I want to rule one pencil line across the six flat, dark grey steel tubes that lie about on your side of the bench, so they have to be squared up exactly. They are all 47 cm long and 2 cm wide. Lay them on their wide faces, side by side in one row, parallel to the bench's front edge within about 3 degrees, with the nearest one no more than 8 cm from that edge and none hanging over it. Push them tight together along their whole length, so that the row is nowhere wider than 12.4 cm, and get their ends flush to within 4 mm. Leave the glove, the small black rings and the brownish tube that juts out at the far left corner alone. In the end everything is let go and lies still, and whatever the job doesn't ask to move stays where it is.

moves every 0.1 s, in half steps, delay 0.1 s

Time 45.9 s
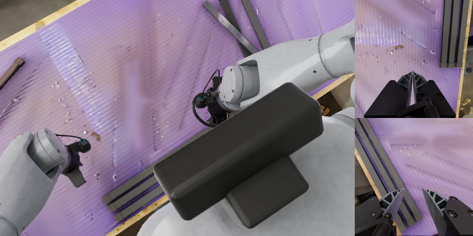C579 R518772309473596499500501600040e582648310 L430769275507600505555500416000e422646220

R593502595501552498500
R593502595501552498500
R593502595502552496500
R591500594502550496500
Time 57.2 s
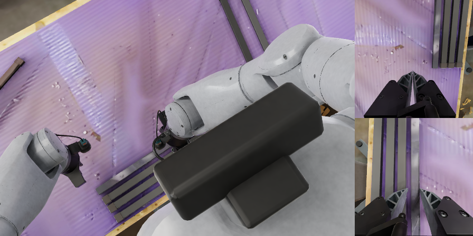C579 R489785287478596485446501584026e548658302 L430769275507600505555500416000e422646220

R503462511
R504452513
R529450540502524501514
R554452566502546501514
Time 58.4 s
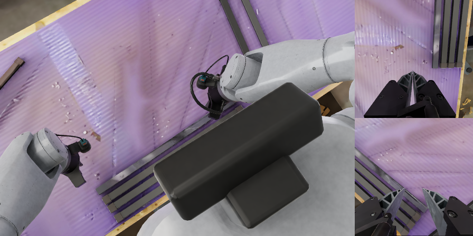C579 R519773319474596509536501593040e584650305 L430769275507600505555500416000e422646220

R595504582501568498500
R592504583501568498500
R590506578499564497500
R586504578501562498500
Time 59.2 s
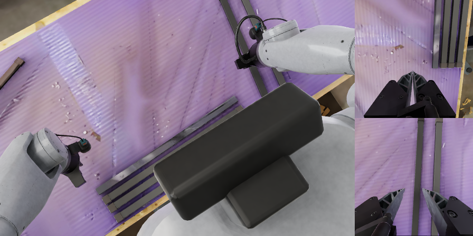C579 R549774347490597524593501538040e591649300 L430769275507600505555500416000e422646220

R504500505
hold
hold
hold
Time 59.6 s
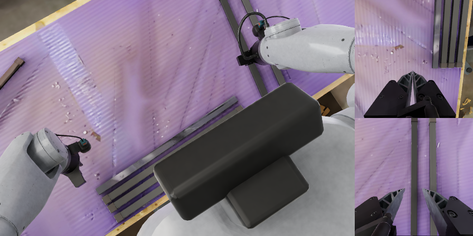C579 R550774348491597524594500534040e590650300 L430769275507600505555500416000e422646220

hold
R502514501
R502526501
R497540501
R493546501
R493542501
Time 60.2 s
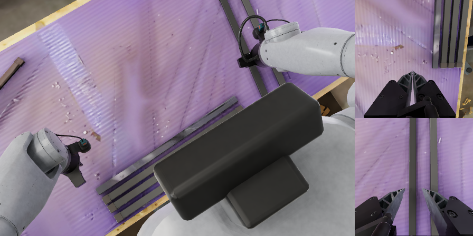C579 R551779348491597524594500534040e587652300 L430769275507600505555500416000e422646220

R493534501
R494522504
R495514502
R494504504502500501460
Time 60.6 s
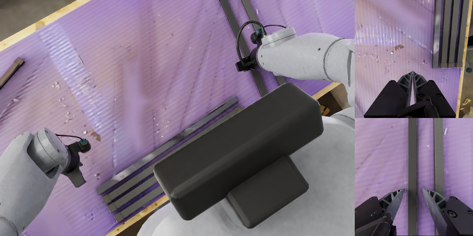C579 R551786348491597524594500534040e579656299 L430769275507600505555500416000e422646220

R495500502500498500460
R497500501500498500474
R497500501500498500482
R497500501500500500481
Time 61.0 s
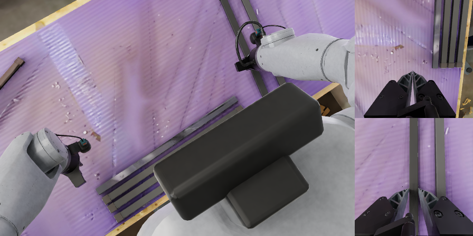C579 R550786348491597524594500534020e578656299 L430769275507600505555500416000e422646220

R497500501500500500481
R497484501
R496466500
R497448501
R499438497
R501460498
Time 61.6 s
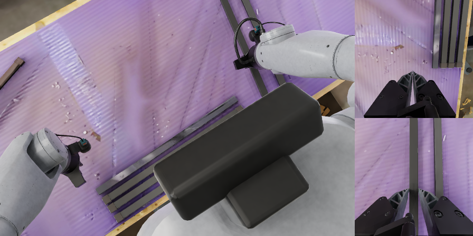C579 R548779347491597524594500533020e585653300 L430769275507600505555500416000e422646220

R504486500
R506500501
hold
hold
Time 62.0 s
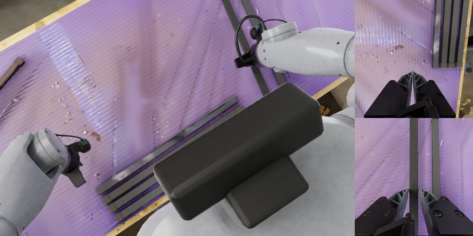C579 R548776347491597524594500534020e589651300 L430769275507600505555500416000e422646220

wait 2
R490498493500490500490
R477498484500480500490
R457498466500466500490
R443498457500456500490
R435498451499452502490
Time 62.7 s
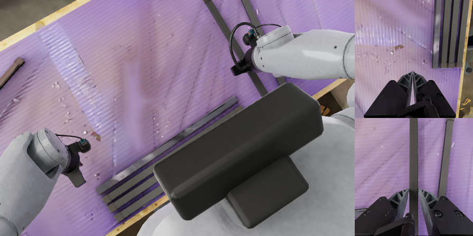C579 R545776344488597523589500546020e589651300 L430769275507600505555500416000e422646220

R433498450499450502490
R432498449500450500490
R428498447502450501490
R426496446501450503490
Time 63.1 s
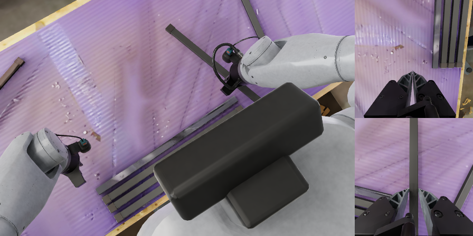C579 R531776332481597517564499577020e586651302 L430769275507600505555500416000e422646220

R426496446499450502490
R427496449499450502490
R425496448499450502490
R426498446499450502490
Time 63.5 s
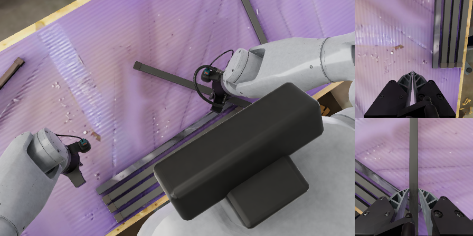C579 R519776321476597508533500594020e581652305 L430769275507600505555500416000e422646220

R425500448501450503490
R427502449501450503490
R428504447499450502490
R425506448500448500490
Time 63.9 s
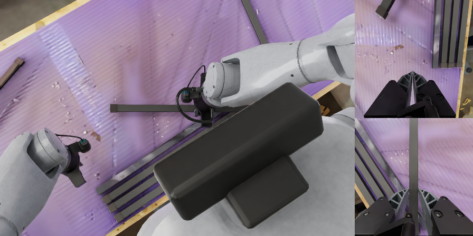C579 R508777311474597500502500600020e573653307 L430769275507600505555500416000e422646220

R423506449502448501490
R423508449501450503490
R427510449501452503490
R440510460501462503490
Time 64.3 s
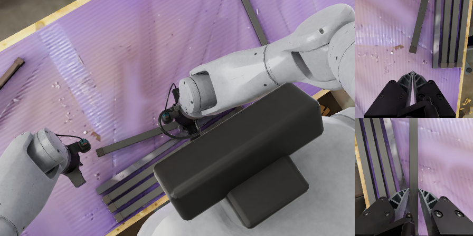C579 R494779300477597490463501593020e558655308 L430769275507600505555500416000e422646220

R449506467499470502490
R469504482500480500490
R476500490501488503490
R487500495
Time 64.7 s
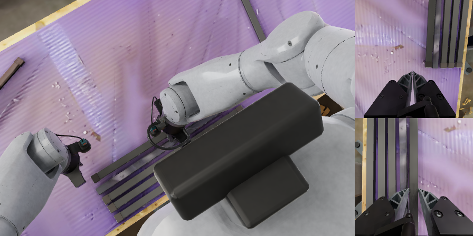C579 R487781294479597486447501585020e548656306 L430769275507600505555500416000e422646220

R495500497
R496498498
R496498498
hold
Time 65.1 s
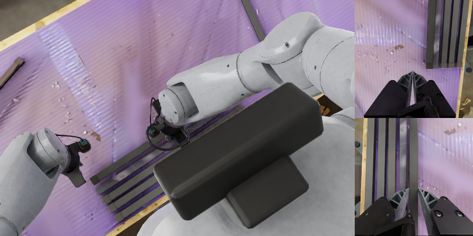C579 R486781294478597486446500584020e547656305 L430769275507600505555500416000e422646220

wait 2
R497508501
R497516501
R499520497
R500522491
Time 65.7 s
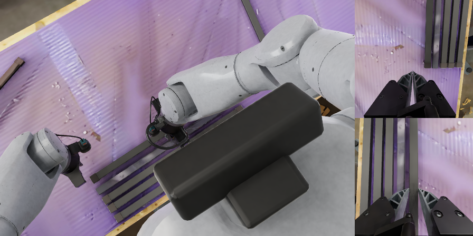C579 R486783295478597486446500584020e545657304 L430769275507600505555500416000e422646220

R500518491
R498514490
R497508492
R499504493
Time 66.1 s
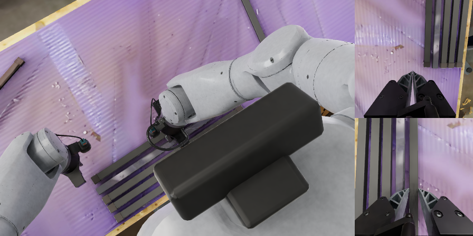C579 R486785295478597486446500584020e542658301 L430769275507600505555500416000e422646220

R499502493500500500514
R501502494500500500506
R500502496500500500505
R500502496
